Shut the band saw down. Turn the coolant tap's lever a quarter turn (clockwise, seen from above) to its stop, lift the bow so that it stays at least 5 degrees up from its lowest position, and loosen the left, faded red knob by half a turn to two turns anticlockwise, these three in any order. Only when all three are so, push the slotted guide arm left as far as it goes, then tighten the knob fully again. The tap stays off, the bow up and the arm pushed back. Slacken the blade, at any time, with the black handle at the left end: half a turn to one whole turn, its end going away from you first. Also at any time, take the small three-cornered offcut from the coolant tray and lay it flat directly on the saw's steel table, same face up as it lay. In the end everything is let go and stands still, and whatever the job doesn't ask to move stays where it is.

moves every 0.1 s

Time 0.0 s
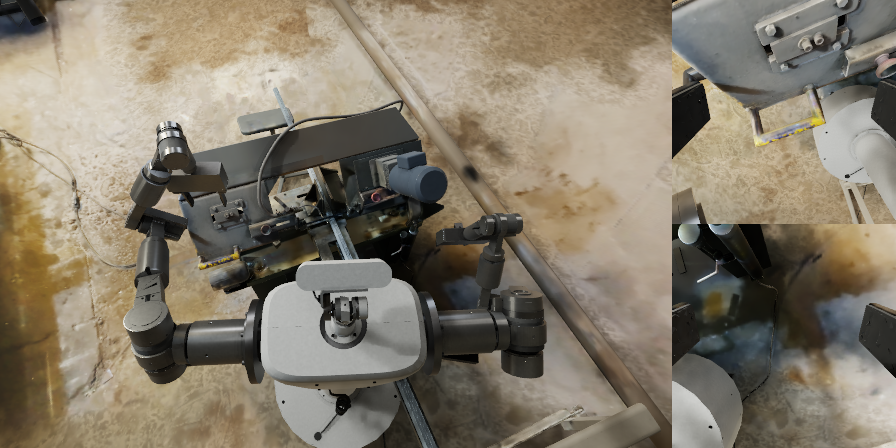C562 R608814400498596528600501504094e625799335 L403751404499600501600501502094e365731379

R487498501500501502468 L512502504500498500460
R471497499501501505468 L525507509500497500460
R448494500502502508487 L544511515500495500463e520491510
R432491500502503510500 L557514519499493500480e529489513
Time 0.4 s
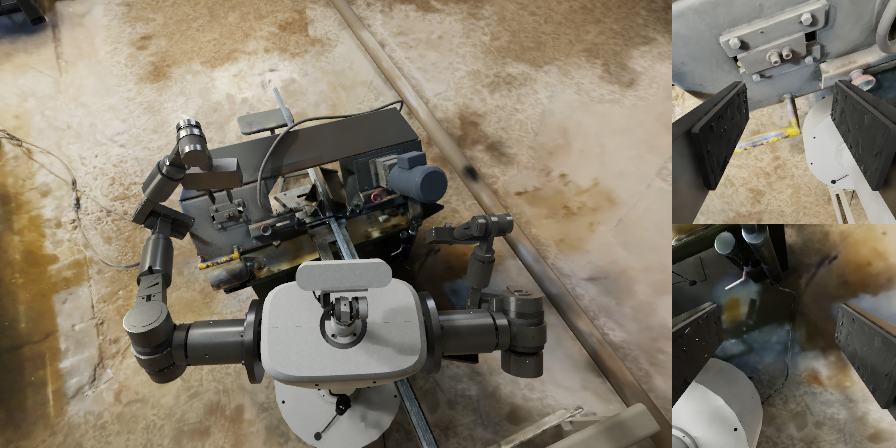C562 R590811400490595530599510500065e613800337 L419754411498600501599502510042e374729383

R425489501502502511500 L559516522500487501492
R425490501502503512500e453501503 L560518522500481501500
R424489500502503511500e453499501 L552519519500475501500
R425488499501502510500 L544519516500471502500
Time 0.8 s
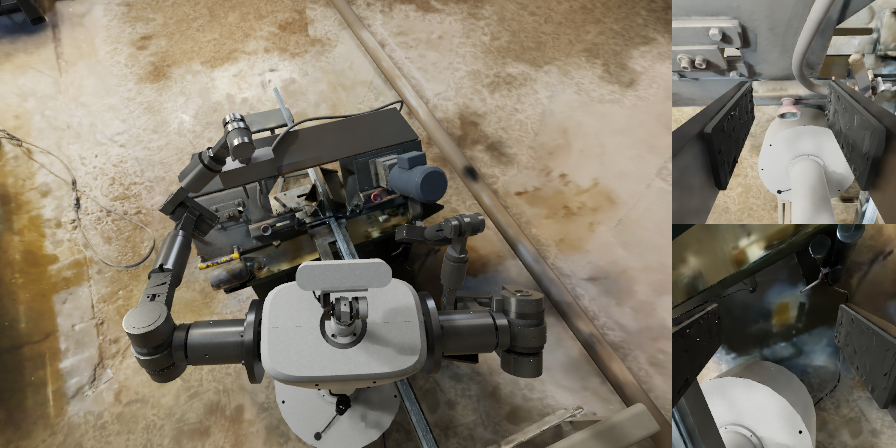C562 R564808400479592533597523495064e595800338 L438760419496600500591503541040e390729388

R425487499500503511500 L537519514500470502500
R425487499499504511500 L533518513500470502500
R425486498498504510500 L527525511500474501500
R425486498498503510500e460489500 L524531508500478501500e528521494
